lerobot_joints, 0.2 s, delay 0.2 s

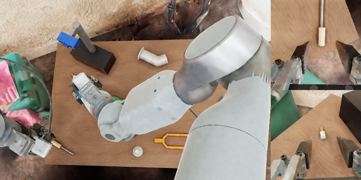R joints 1 73 -106 90 84 24 36, 401 96 145, 55 58 -59, 70 -71 -5, 42. L joints 53 -33 30 -119 36 28 66, 188 173 149, -6 -11 -99, -90 45 0, 43. Camera 147 -199 967, 26 11 -96, 3 -99 -11
{"right_j1.pos": 0.7, "right_j2.pos": 72.8, "right_j3.pos": -106.4, "right_j4.pos": 90.2, "right_j5.pos": 83.9, "right_j6.pos": 24.0, "right_j7.pos": 36.5, "right_grip.pos": 41, "left_j1.pos": 53.0, "left_j2.pos": -33.1, "left_j3.pos": 29.9, "left_j4.pos": -118.6, "left_j5.pos": 36.3, "left_j6.pos": 28.4, "left_j7.pos": 66.2, "left_grip.pos": 42}

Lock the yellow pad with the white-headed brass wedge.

{"right_j1.pos": -0.5, "right_j2.pos": 72.4, "right_j3.pos": -104.7, "right_j4.pos": 89.4, "right_j5.pos": 82.7, "right_j6.pos": 23.0, "right_j7.pos": 36.3, "right_grip.pos": 41, "left_j1.pos": 53.9, "left_j2.pos": -33.4, "left_j3.pos": 28.9, "left_j4.pos": -118.6, "left_j5.pos": 36.6, "left_j6.pos": 28.2, "left_j7.pos": 66.6, "left_grip.pos": 41}
